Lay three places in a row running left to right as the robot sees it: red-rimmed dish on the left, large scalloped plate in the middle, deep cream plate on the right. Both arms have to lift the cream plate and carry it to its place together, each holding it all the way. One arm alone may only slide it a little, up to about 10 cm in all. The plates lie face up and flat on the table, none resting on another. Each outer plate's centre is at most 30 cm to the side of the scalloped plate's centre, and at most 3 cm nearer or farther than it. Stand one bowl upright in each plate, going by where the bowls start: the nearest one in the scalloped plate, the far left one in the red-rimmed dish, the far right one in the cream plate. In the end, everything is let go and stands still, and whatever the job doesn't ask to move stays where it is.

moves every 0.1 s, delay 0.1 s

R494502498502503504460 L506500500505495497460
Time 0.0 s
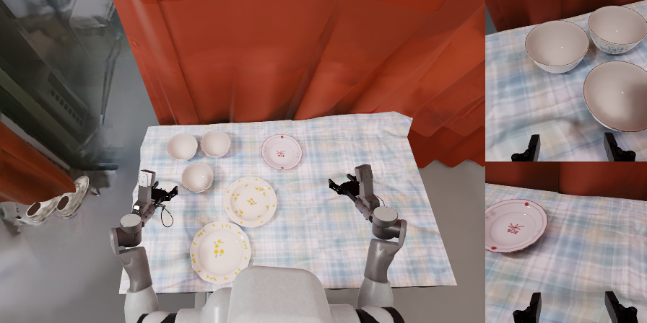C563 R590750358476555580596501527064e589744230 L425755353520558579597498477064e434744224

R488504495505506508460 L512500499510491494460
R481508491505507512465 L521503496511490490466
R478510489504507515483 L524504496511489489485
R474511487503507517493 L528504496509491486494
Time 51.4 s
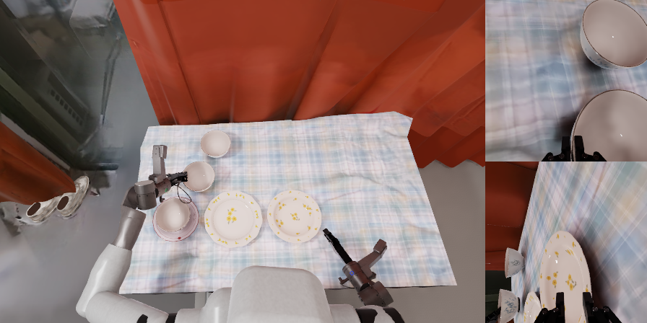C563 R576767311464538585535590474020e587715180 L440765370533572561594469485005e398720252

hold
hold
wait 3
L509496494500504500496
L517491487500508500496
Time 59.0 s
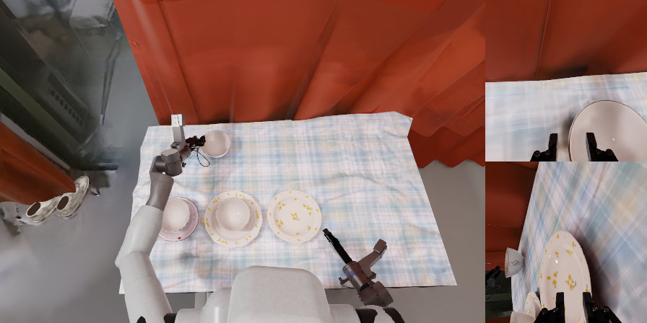C563 R576767311464538585535590474020e587715180 L452762411527560575596474487031e418720282

L501498501
L501498501
L501498501
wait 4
L502507500501499499500
L504515500
L504523498
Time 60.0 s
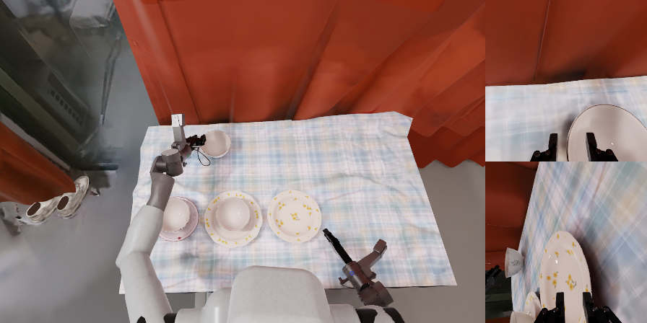C563 R576767311464538585535590474020e587715180 L453763412527558577595473487031e419720282

L503523498
L502519498
L502517498
L501510499499500500469
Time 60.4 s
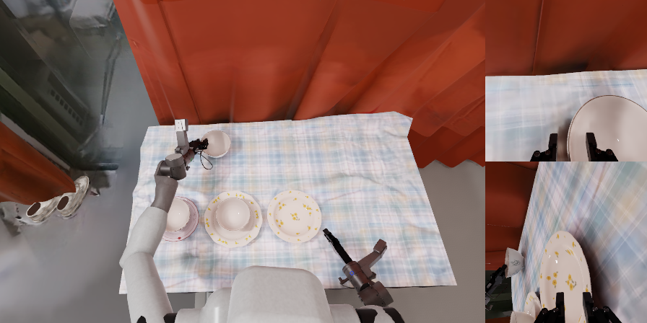C563 R576767311464538585535590474020e587715180 L455770411527558577595473487031e421721281

L500506498499500500469
L499502499499500500481
L499502499
L499502499
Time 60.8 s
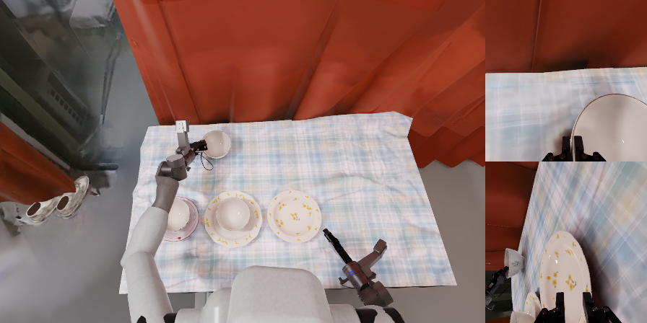C563 R576767311464538585535590474020e587715180 L455771411527559576595473487004e422722282

L499502499
L501496499498499499496
L503490498496499498496
L506482499497500498496
L506476501499500498496
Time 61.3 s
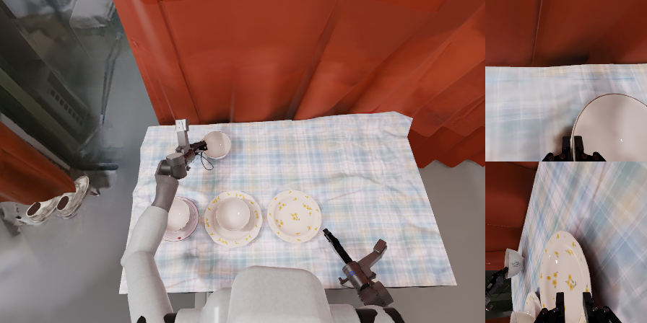C563 R576767311464538585535590474020e587715180 L456769410527563573595471489004e422721282

L504481502
L500490503
L499496502
L499496502
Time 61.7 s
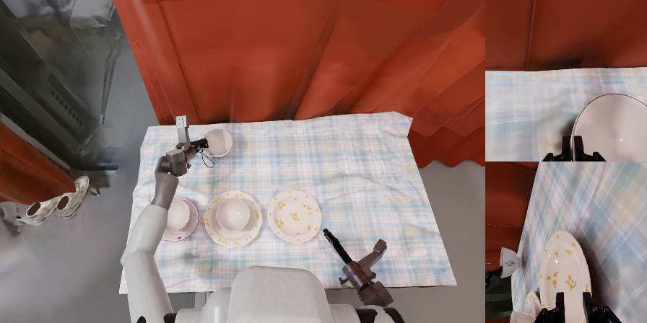C563 R576767311464538585535590474020e587715180 L457765410528562573595470489004e421721283

L499496502
L499496502
L499496501
L500497501
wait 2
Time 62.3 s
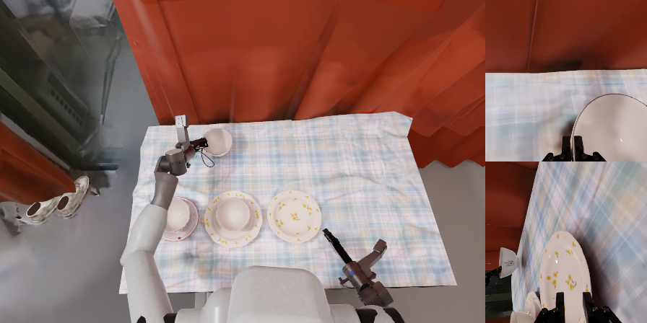C563 R576767311464538585535590474020e587715180 L456765410528562573595470489004e421721282

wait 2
L511497493500504500496
L521495485500507500496
L527495480499508500496
L527496479499508500496
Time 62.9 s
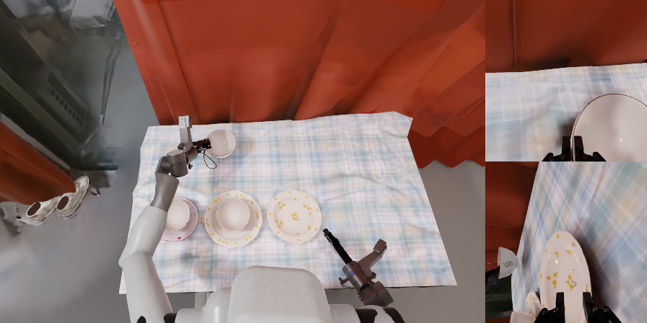C563 R576767311464538585535590474020e587715180 L463762405534562571594469482004e420721281

L528495479500509500496
L528497478500509500496
L529498478500509500496
L529498478499509500496
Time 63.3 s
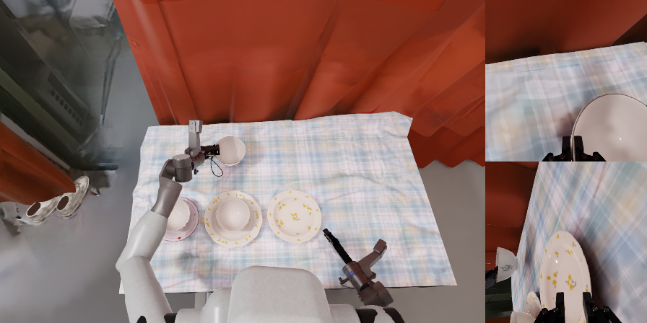C563 R576767311464538585535590474020e587715180 L475760397542561567591469471004e418723278

L529498478499508500496
L529497479500508500496e502506494
L528499478500509501496
L530498478500509500496
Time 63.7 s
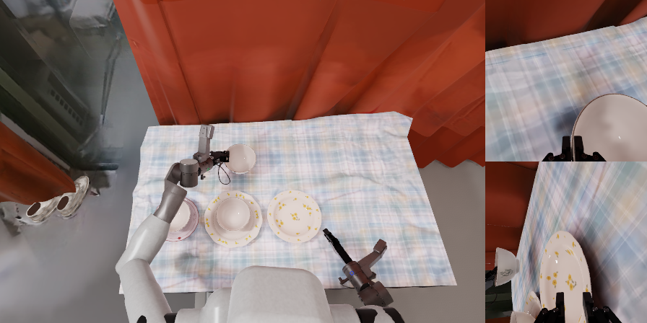C563 R576767311464538585535590474020e587715180 L487758387551562560586469459004e418724276

L530499478500508500496
L529500478499508500496
L530501478499509500496
L531500478500509500496
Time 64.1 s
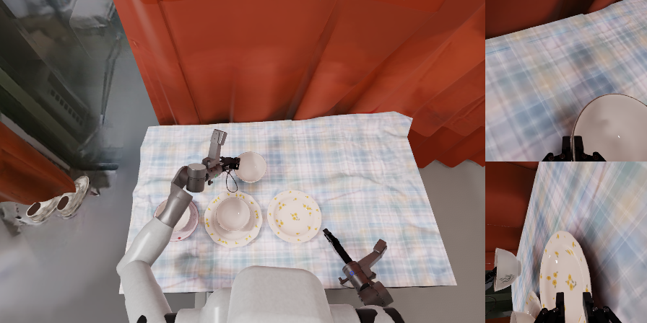C563 R576767311464538585535590474020e587715180 L499757379557562554581469449004e419725275

L530501478500509501496
L531501477500509500496
L530501478500508500496
L530502478499508500496
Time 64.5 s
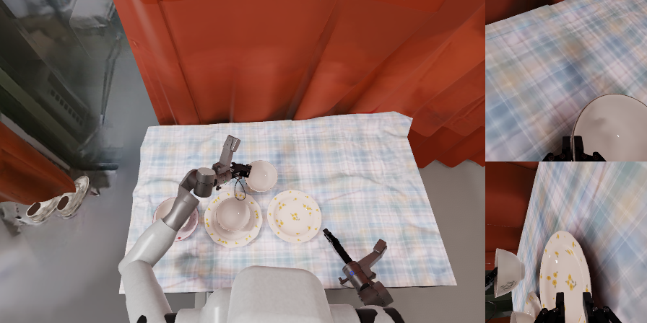C563 R576767311464538585535590474020e587715180 L510757370563562547574470440004e420726276

L530503478499508500496e502498505
L531501478500509500496e502497506
L529501479501509501496
L529502478500508500496
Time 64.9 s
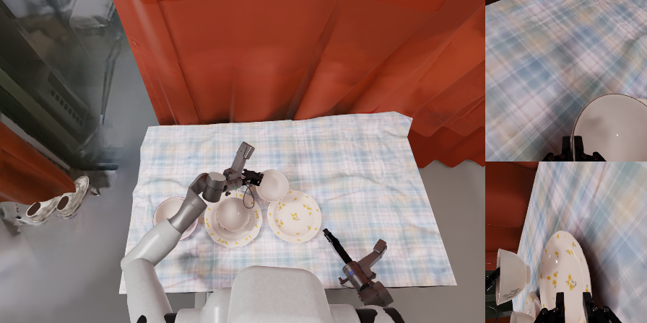C563 R576767311464538585535590474020e587715180 L520757362567562540568470433004e421726277

L530503477500508500496
L530504478500508500496
L530506478499509500496
L530506478500509500496e507497508
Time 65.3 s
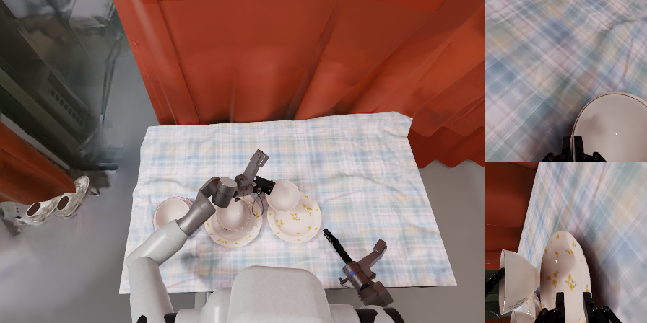C563 R576767311464538585535590474020e587715180 L534758352572562531558469425004e425726279

L527510480500506501496
L523512481500504501496
L516510486
L510512489
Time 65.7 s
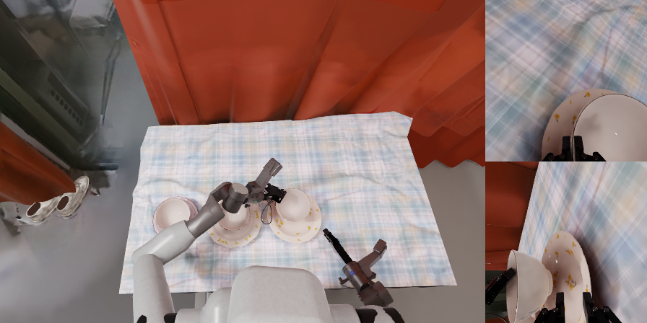C563 R576767311464538585535590474020e587715180 L541762346573562528555470422004e428727280

L509513491
L508514492
L506512493
L504510495
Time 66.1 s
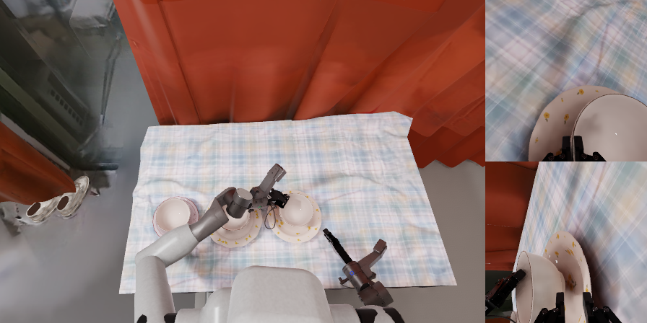C563 R576767311464538585535590474020e587715180 L544765344573562528555470422004e429729279

L504508496
L502508497
L501508498
L500509498
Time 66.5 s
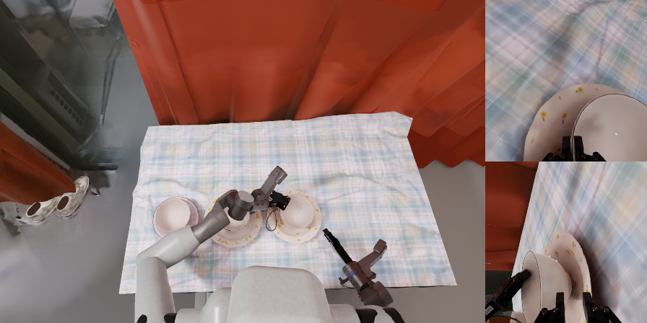C563 R576767311464538585535590474020e587715180 L544768343573562528555470422004e430729278

L500507498
L500506498499500500524
L500505499499500500524
L500504498499500500518
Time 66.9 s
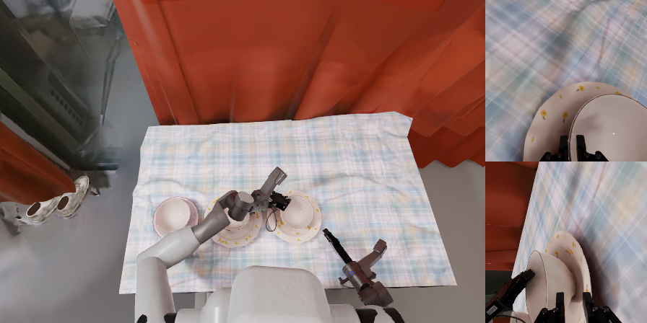C563 R576767311464538585535590474020e587715180 L545769343573562528555470422025e430730278

L500504498
L500503498
L500503498
L500503498
L500502499
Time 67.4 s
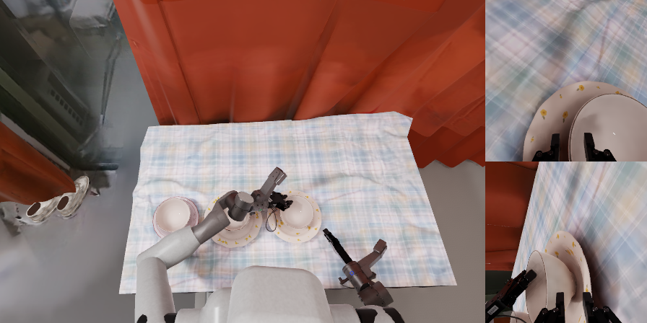C563 R576767311464538585535590474020e587715180 L545769343574562528555469422026e430730278

hold
hold
L498486502
L496471504
L494463506
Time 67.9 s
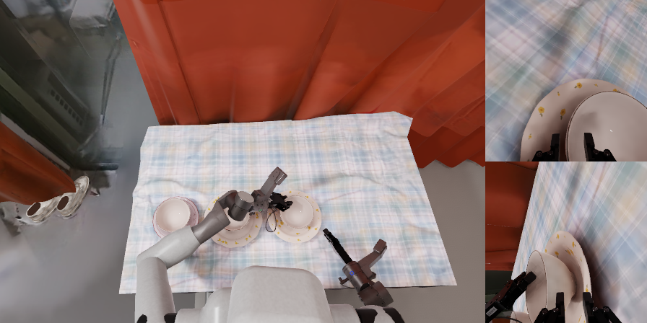C563 R576767311464538585535590474020e587715180 L544765342573563526555469422026e430729278

L492467503
L488472499
L485473497
L483475496
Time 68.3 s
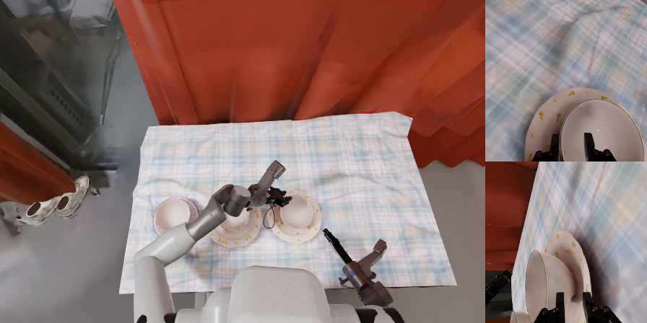C563 R576767311464538585535590474020e587715180 L540753342573562527555469422026e427727279

L483476495e480487501
L489485498e484488503
L494494503
hold
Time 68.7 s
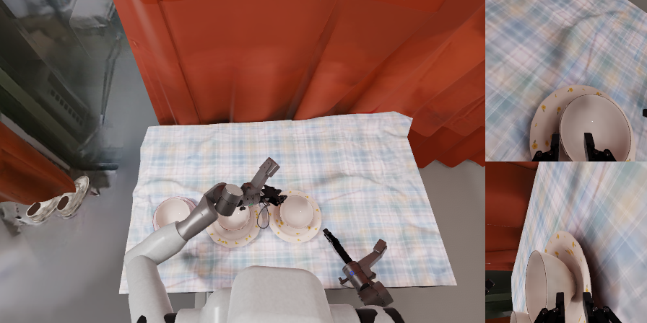C563 R576767311464538585535590474020e587715180 L536748340573562527555469422026e422725279

hold
hold
hold
hold
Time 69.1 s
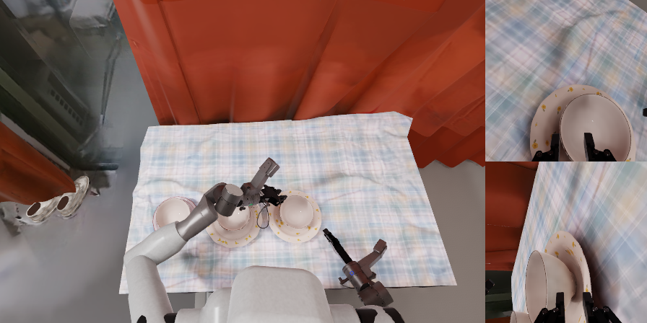C563 R576767311464538585535590474020e587715180 L536747341573562527555469422026e422725279

hold
hold
hold
hold
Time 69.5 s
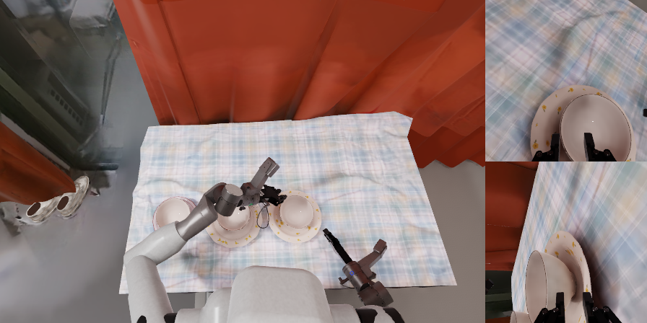C563 R576767311464538585535590474020e587715180 L535747341573562527555469422026e422724279

hold
hold
hold
hold
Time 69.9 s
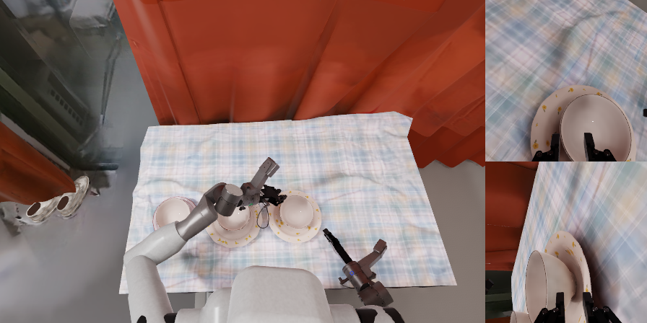C563 R576767311464538585535590474020e587715180 L535747341573562527555469422026e422724279

done
